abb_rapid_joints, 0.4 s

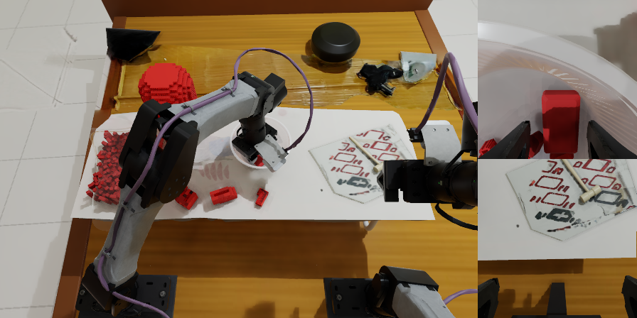R joints -6 53 60 -73 -3 -6, 195 -289 221, 41 1 -91, 0 -100 -1, 89. L joints -38 138 112 -66 8 98, 345 -19 25, -11 -8 -99, -70 71 2, 40. Camera -1 0 700, 44 4 -89, 2 -100 -4
T_ROB_R: MoveAbsJ [-6.1,52.7,59.8,-73.0,-2.7,-5.8], vmax, fine, tool0;
T_ROB_R: g_MoveTo 88.6;
T_ROB_L: MoveAbsJ [-37.8,137.8,111.7,-65.8,7.6,97.8], vmax, fine, tool0;
T_ROB_L: g_MoveTo 40.1;

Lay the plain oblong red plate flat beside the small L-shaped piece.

T_ROB_R: g_MoveTo 88.9;
T_ROB_L: MoveAbsJ [-38.1,137.8,109.9,-64.0,7.6,97.5], vmax, fine, tool0;
T_ROB_L: g_MoveTo 33.3;
